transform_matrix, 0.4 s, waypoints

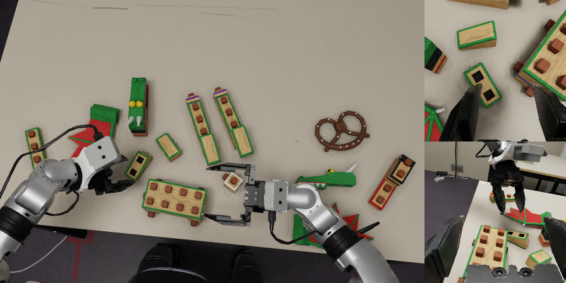R 234 -14 186, 1 100 -2, 98 0 18, 77. L 278 161 99, 30 -61 -73, -86 -50 6, 48. Camera 99 -30 919, 30 3 -95, 9 -100 0
right matrix: -0.182 0.983 0.006 0.234 0.024 -0.002 1.000 -0.014 0.983 0.182 -0.024 0.186; gripper: 0.077
left matrix: 0.404 -0.863 0.305 0.278 -0.611 -0.502 -0.611 0.161 0.680 0.061 -0.730 0.099; gripper: 0.048

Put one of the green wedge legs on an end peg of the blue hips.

right matrix: 0.106 0.980 -0.169 0.221 -0.143 0.183 0.973 -0.010 0.984 -0.079 0.159 0.173
left matrix: 0.569 -0.535 0.625 0.276 -0.368 -0.845 -0.388 0.177 0.735 -0.010 -0.678 0.056; gripper: 0.046
